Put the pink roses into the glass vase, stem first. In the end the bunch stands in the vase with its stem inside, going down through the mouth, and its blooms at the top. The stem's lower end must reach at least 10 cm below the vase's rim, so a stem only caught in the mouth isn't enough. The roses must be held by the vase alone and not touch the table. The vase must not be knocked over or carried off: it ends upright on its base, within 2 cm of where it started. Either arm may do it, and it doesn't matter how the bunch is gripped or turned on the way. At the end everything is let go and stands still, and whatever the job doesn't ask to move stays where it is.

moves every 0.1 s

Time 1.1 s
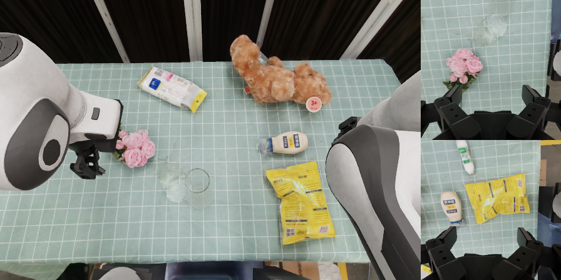C569 R566638289501600500491500400085e556555171 L438641298500600499496499400085e431554181

L490501509500501500500
L481502518500502500500
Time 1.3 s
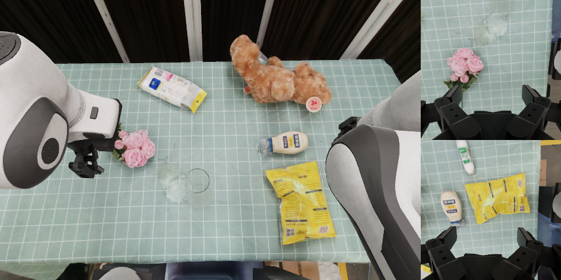C569 R566638289501600500491500400085e556555171 L436641300500600499495499400085e431554183

L467508531500504500500
L461512538500505500500
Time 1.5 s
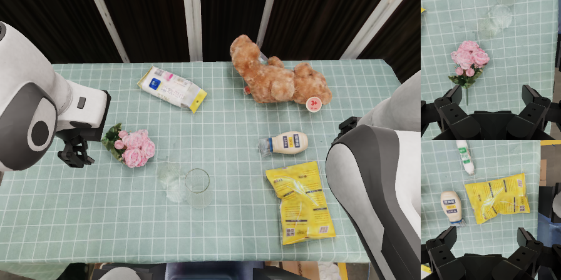C569 R566638289501600500491500400085e556555171 L429643307500600500491500400085e431551190

L460520539500505500500
L461524537500506500500
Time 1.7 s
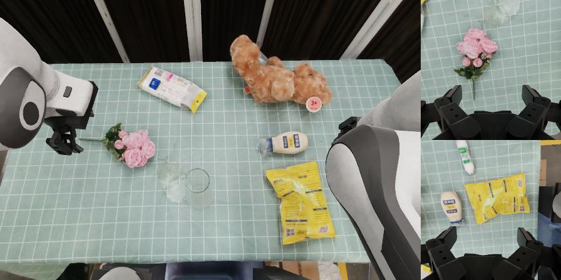C569 R566638289501600500491500400085e556555171 L420648314501600499488500401085e430548201

L466531533500506501500
L467535531500505500500
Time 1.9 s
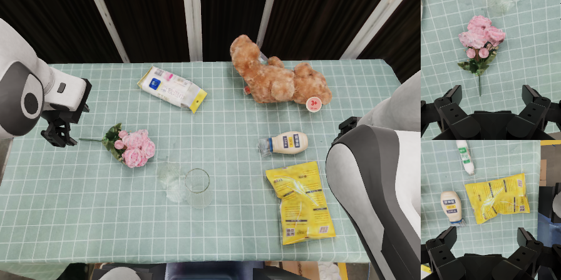C569 R566638289501600500491500400085e556555171 L413655321500600499483499401085e430547211

L473542527500505500500
L476545525500505500500
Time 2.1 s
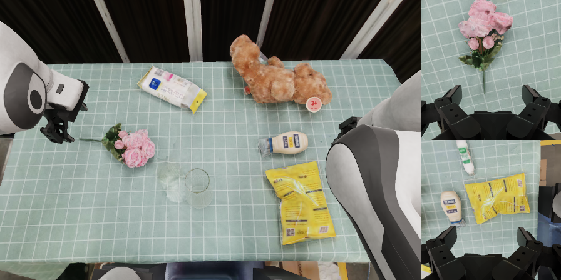C569 R566638289501600500491500400085e556555171 L407664326500600499480499402085e429547222

L484550518501505500500
L487553514501505500500
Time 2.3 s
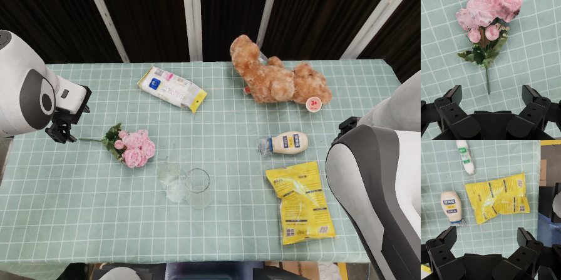C569 R566638289501600500491500400085e556555171 L404674329500600499476499403085e428548232

L494543507501504499500
L497531504500503500500
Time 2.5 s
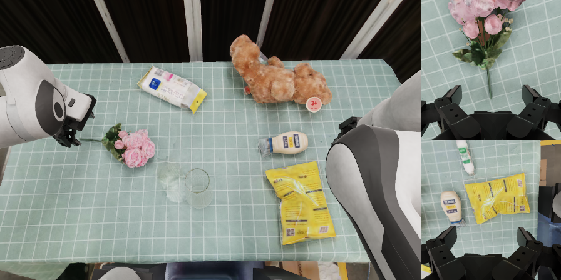C569 R566638289501600500491500400085e556555171 L403683330500600499473499404085e428550240

L500510502
L500502501
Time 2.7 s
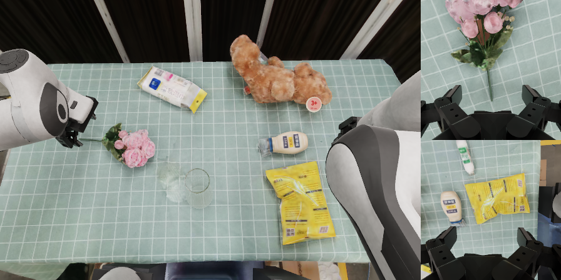C569 R566638289501600500491500400085e556555171 L403685330499600500472499404085e428551241

hold
hold
hold
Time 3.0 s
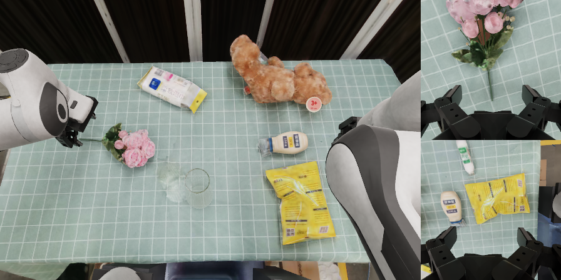C569 R566638289501600500491500400085e556555171 L403685330499600500472500404085e428551241

L510509498500500498487
L521518497499500496487
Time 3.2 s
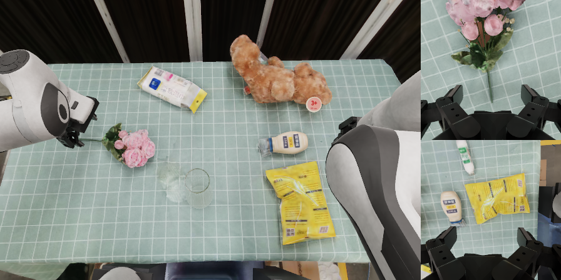C569 R566638289501600500491500400085e556555171 L405687330501600499473499404077e429551242

L528527496499499494490
L527528498499498492500
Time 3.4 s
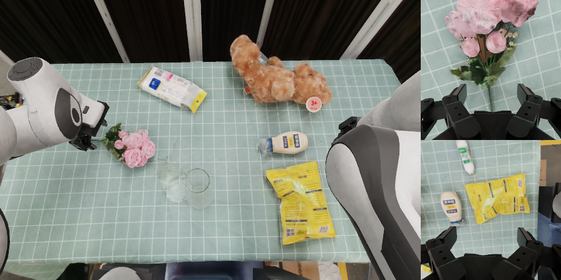C569 R566638289501600500491500400085e556555171 L411693329506600498474499404072e430552246

L517518499500499493500
L512516499500500496500
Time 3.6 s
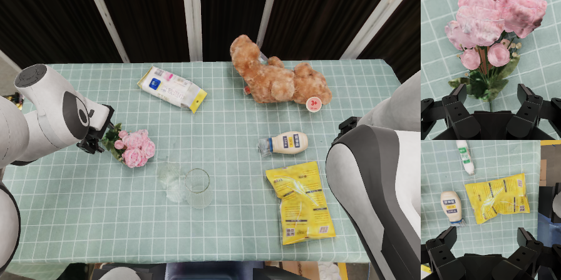C569 R566638289501600500491500400085e556555171 L414696328510599498474500403072e430553249

L510515499
L512519498500500498500
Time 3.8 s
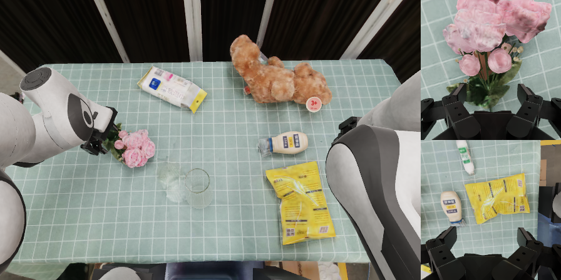C569 R566638289501600500491500400085e556555171 L417700328511599497474500403072e430554251

L510516500
L505508500
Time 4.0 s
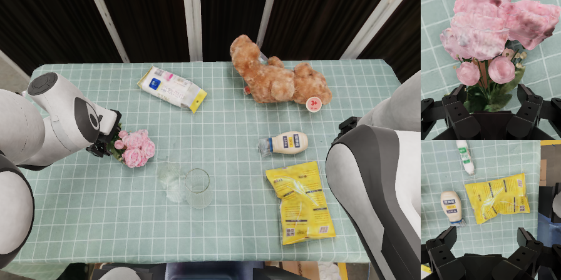C569 R566638289501600500491500400085e556555171 L419703328512599497474501403072e431555253

L503506501
L503507500
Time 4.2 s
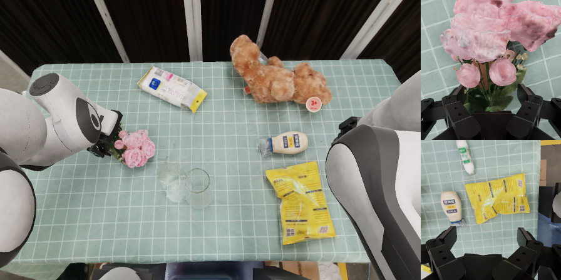C569 R566638289501600500491500400085e556555171 L419703328512599497474501403072e431556254

L503510500
L502509500
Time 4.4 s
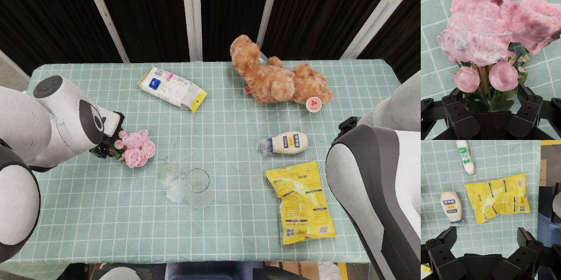C569 R566638289501600500491500400085e556555171 L420705328512599497474501403072e431557255

L501507500
L502507500
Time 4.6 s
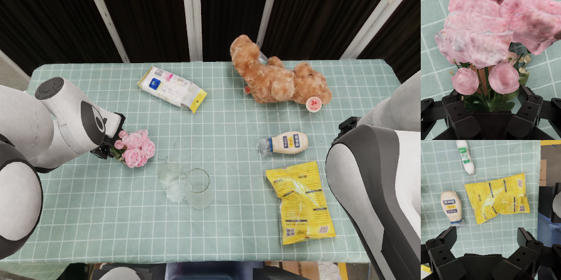C569 R566638289501600500491500400085e556555171 L420707327512599497474501403072e431557256

L502506501
L501504501
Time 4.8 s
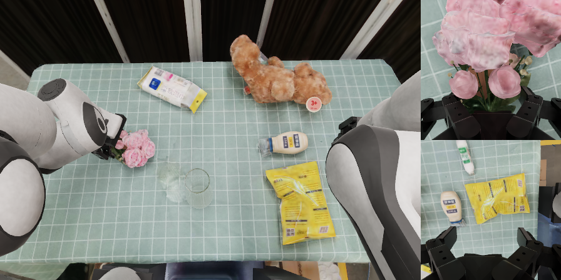C569 R566638289501600500491500400085e556555171 L420708327512599497474501403072e431558257

hold
hold
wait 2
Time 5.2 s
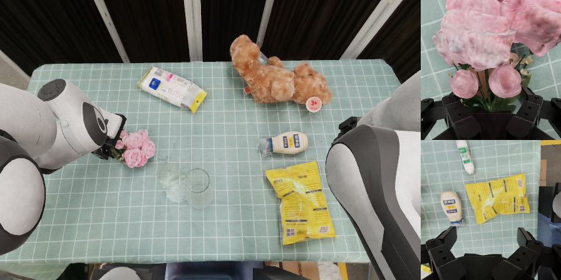C569 R566638289501600500491500400085e556555171 L420708327512599498474501403072e431558257

L500500501500500499460
L500500500500500499460
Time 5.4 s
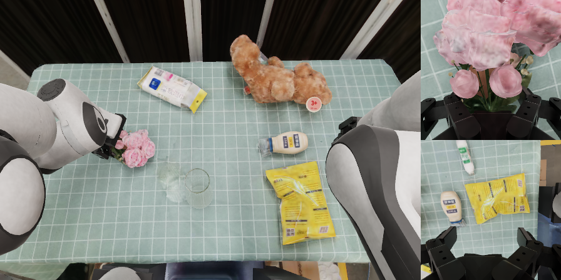C569 R566638289501600500491500400085e556555171 L420708328513599498474501403064e431558257

L500500500500500500460
L501500500500500500460
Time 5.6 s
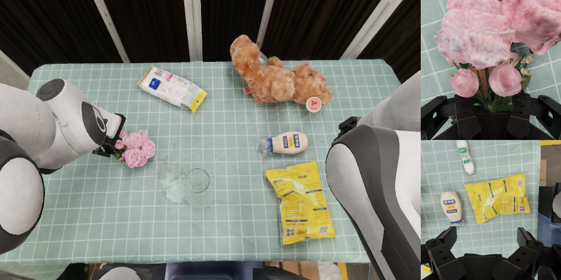C569 R566638289501600500491500400085e556555171 L420708328513599498474501403047e431558257

L501501500500500500460
L500502499499500500460
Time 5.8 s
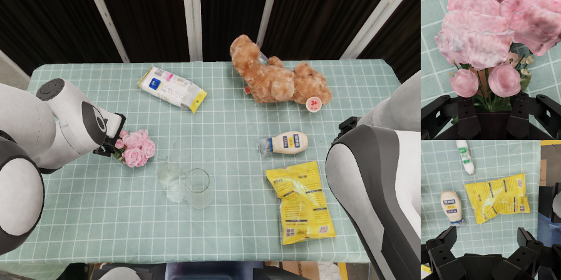C569 R566638289501600500491500400085e556555171 L420707328513599498474502403043e431558257

L500502499499500500460
L500501499499500500460
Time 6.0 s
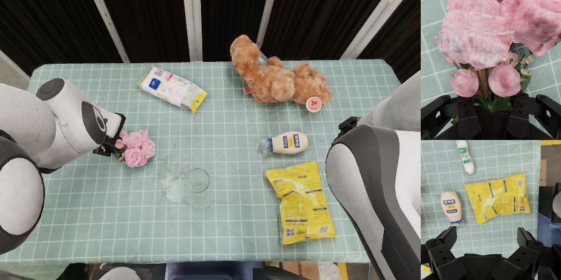C569 R566638289501600500491500400085e556555171 L420707328513599498474501403043e431558257

hold
L500501499
L500502499
L500502499
L500489498
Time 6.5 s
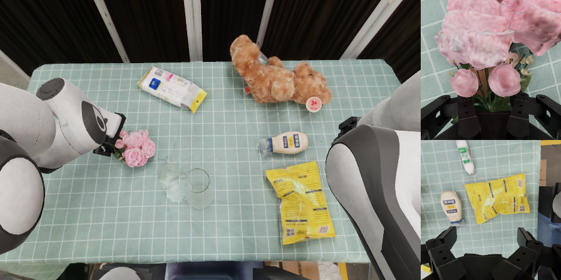C569 R566638289501600500491500400085e556555171 L420707328513599497474501403043e431557257

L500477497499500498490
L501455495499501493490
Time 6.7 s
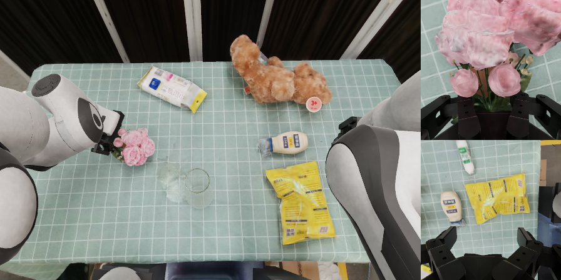C569 R566638289501600500491500400085e556555171 L421701328516599497474501404039e430555252

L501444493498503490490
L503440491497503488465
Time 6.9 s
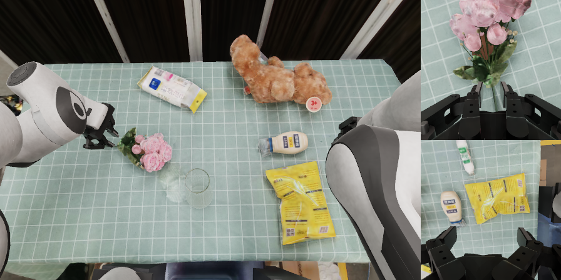C569 R566638289501600500491500400085e556555171 L421689326523597495472502404022e429551243

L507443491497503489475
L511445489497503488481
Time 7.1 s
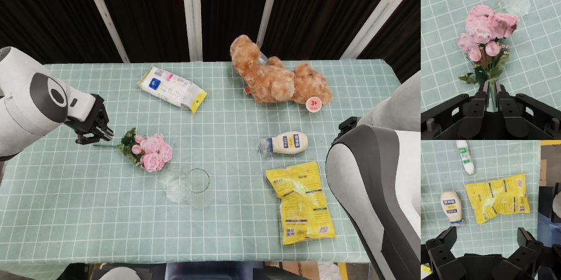C569 R566638289501600500491500400085e556555171 L423677324531595493470502405005e429549236

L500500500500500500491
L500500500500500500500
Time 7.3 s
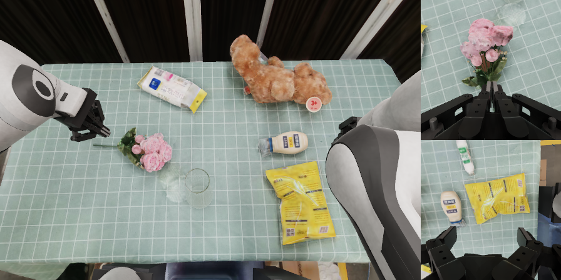C569 R566638289501600500491500400085e556555171 L422676324532595492470502405001e429548233

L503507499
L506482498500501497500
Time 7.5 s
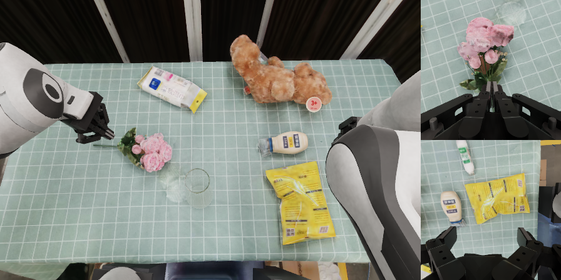C569 R566638289501600500491500400085e556555171 L424675324533594492469503405001e429549234

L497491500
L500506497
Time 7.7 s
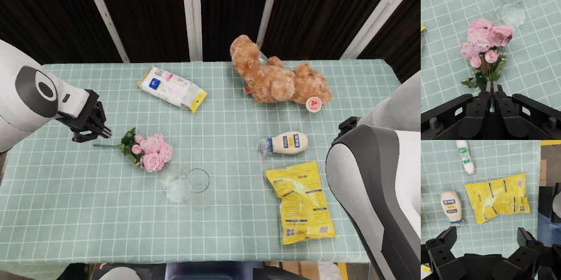C569 R566638289501600500491500400085e556555171 L424674323533594492469502405001e429548233

L500503501
L500498501
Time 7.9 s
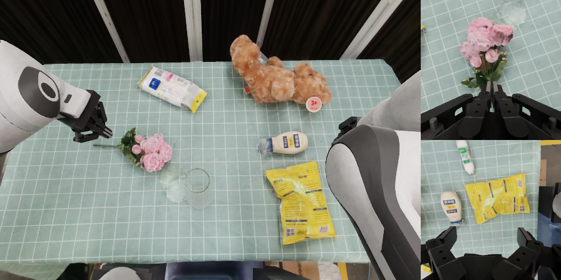C569 R566638289501600500491500400085e556555171 L424675324533594492469503405001e429548233

hold
hold
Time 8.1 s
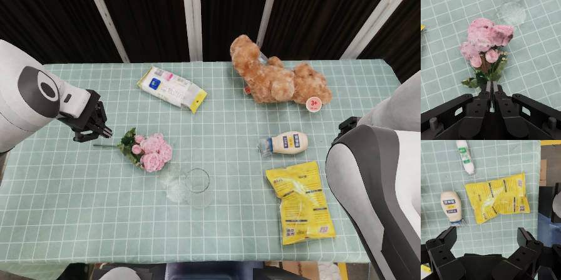C569 R566638289501600500491500400085e556555171 L424674324533594492469503405001e429548233

hold
hold
L501509500500498504540
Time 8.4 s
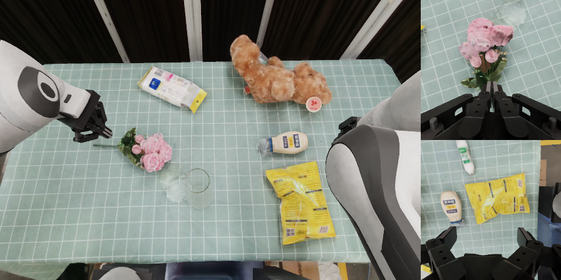C569 R566638289501600500491500400085e556555171 L423675324532594492470502405002e429548233

L502519501501496508540
L503524501502496509540
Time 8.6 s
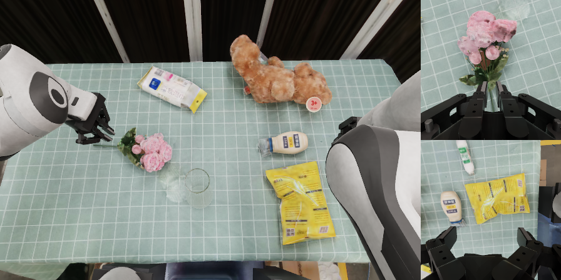C569 R566638289501600500491500400085e556555171 L424679324527596494473501404018e430549234

L503520501502496508540
L499513501501497506540
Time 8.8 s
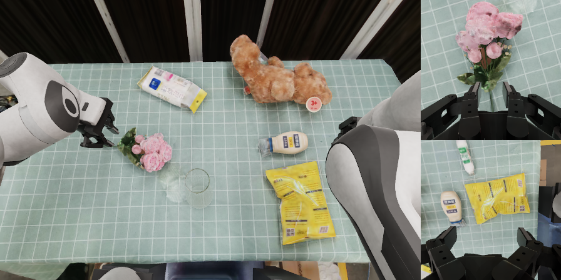C569 R566638289501600500491500400085e556555171 L424683324522597496475501403036e430549235

L500507501501499504540
L501507501500499503540
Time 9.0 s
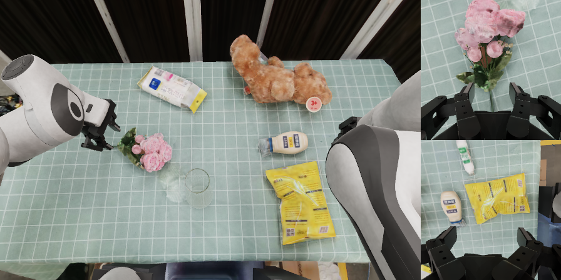C569 R566638289501600500491500400085e556555171 L424684324520598496476501403055e430549236

L500507501501498503535
L501509501501499504526
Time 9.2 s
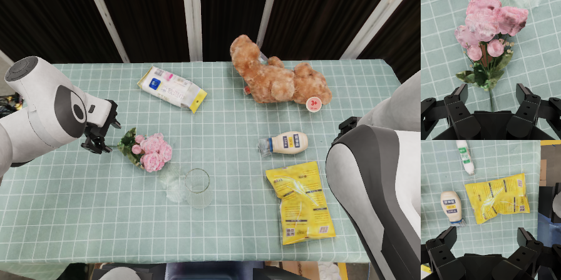C569 R566638289501600500491500400085e556555171 L424685324518598497477501403073e431549237

L501509500501499504516
L501508500500498504507
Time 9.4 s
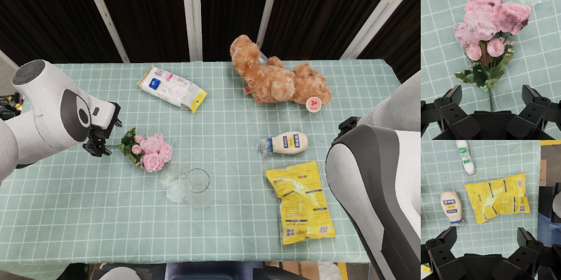C569 R566638289501600500491500400085e556555171 L425687324515599497478501402085e431549237

L501507501500498503500
L500505501
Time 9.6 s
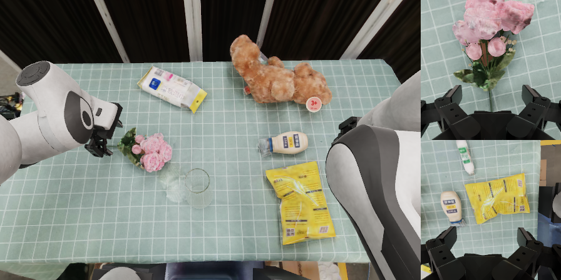C569 R566638289501600500491500400085e556555171 L425688324514599498479500402084e431550238

L500503501
hold
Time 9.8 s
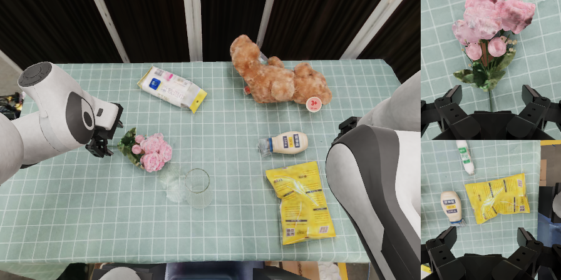C569 R566638289501600500491500400085e556555171 L425689324514599498480500402084e431550239

hold
hold
L509512499500500500487
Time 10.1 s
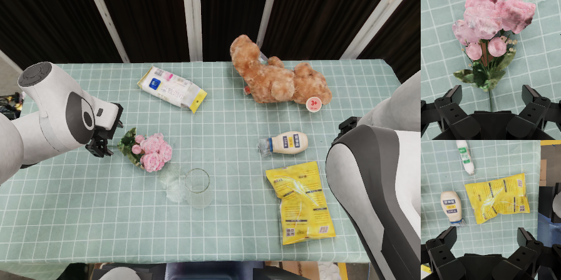C569 R566638289501600500491500400085e556555171 L425689324514599498479500402083e431550239

L517523498500500500487
L515520499501500500490
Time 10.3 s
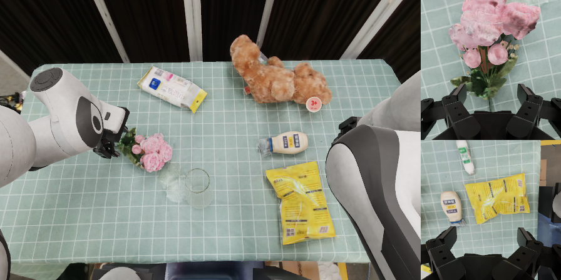C569 R566638289501600500491500400085e556555171 L429694324513599497479500402072e432551242

L510517500
L507514499
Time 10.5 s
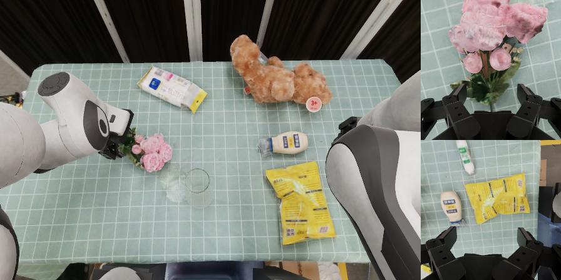C569 R566638289501600500491500400085e556555171 L430697324513599498480501402072e433552245

L510520498
L510518500
